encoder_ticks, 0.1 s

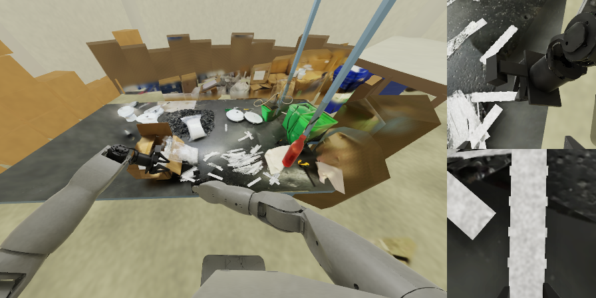R joints -44 3 89 52 -91 -20 -40, 558 255 14, 45 24 -86, 33 -94 -9, 18. L joints 4 61 -8 -97 18 17 72, 525 366 317, 19 -68 -70, -97 -26 0, 52. Torso joints -170. Base. Camera 162 58 863, 66 2 -75, 1 -100 -2
1548,2081,3061,2643,1008,1824,1594,18,2094,2741,1957,947,2256,2244,2864,52,-170,0,0,2048

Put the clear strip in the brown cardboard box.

1548,2069,3057,2675,1000,1818,1567,0,2094,2741,1957,947,2256,2244,2864,52,-170,0,0,2048
